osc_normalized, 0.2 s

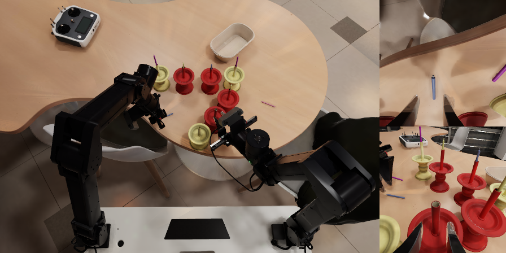R 347 -81 102, 81 53 -25, 55 -83 3, 26. L 397 123 39, 11 -24 -96, 91 42 0, 27. Camera -43 12 902, 41 1 -91, -1 -100 -1

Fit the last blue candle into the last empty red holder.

[0.033, 0.021, -0.016, -0.001, 0.003, 0.003, 0.36, 0.001, -0.004, -0.049, -0.003, -0.002, -0.001, 0.37]
